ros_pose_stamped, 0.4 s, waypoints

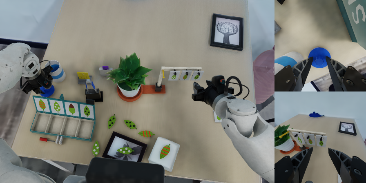R 465 -214 182, 74 30 -60, 33 -94 -6, 45. L 443 442 29, 0 0 -100, -87 50 0, 37. Camera 20 -25 988, 43 6 -90, 13 -99 0
right_pose: {position: {x: 0.4654, y: -0.2139, z: 0.1824}, orientation: {x: -0.882, y: -0.139, z: -0.438, w: 0.102}}
right_gripper: {position: 0.0452}
left_pose: {position: {x: 0.4429, y: 0.4422, z: 0.0290}, orientation: {x: -0.500, y: 0.866, z: 0.000, w: 0.001}}
left_gripper: {position: 0.0367}

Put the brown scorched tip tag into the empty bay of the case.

right_pose: {position: {x: 0.4655, y: -0.2140, z: 0.1825}, orientation: {x: -0.882, y: -0.139, z: -0.438, w: 0.102}}
right_gripper: {position: 0.0442}
left_pose: {position: {x: 0.4433, y: 0.4428, z: 0.0642}, orientation: {x: -0.500, y: 0.866, z: 0.000, w: 0.001}}
left_gripper: {position: 0.0376}
